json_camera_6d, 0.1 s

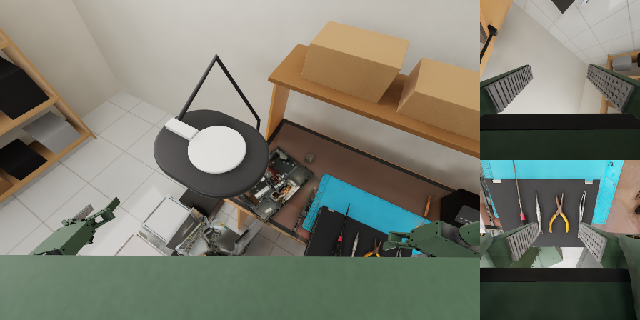R 483 281 631, 1 53 85, 88 39 -26, 69. L -436 139 670, 1 -40 92, -96 26 12, 85. Base. Camera 866, 1 -56 -83
{"right": {"position": [0.483, 0.281, 0.631], "rotation": [0.470, -0.752, 0.461, 0.882, 0.394, -0.257], "gripper": 0.069}, "left": {"position": [-0.436, 0.139, 0.670], "rotation": [0.288, 0.878, 0.382, -0.958, 0.261, 0.122], "gripper": 0.085}, "base": [0.000, 0.000, 0.000]}

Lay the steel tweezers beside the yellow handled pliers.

{"done": true}
